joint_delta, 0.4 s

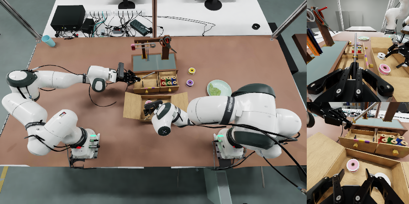R joints 94 24 -20 -127 -79 150 131, 235 32 63, 67 20 -71, 31 -95 2, 76. L joints 54 79 -65 -140 62 178 40, 432 134 128, 6 -90 -43, -100 -7 0, 18. Camera -110 8 1027, 37 1 -93, 0 -100 -1

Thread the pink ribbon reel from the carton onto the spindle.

R494532494529472519521499 L500500500500500500500483
